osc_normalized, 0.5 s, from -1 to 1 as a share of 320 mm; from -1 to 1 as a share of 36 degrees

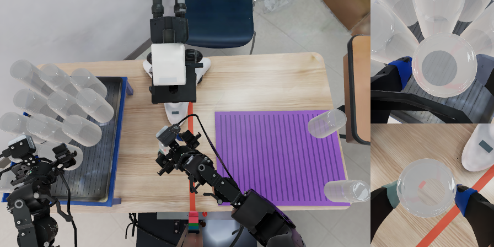R 294 73 126, 47 47 -75, 70 -71 -1, 60. L 256 388 229, 62 30 -72, 44 -90 0, 66. Camera 141 -13 868, 29 4 -96, 0 -100 -5

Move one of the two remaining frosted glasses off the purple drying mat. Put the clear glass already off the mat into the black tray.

[0.001, 0.004, 0.005, 0.000, 0.000, 0.000, 0.09, -0.001, 0.001, -0.003, 0.000, 0.000, 0.000, -0.02]
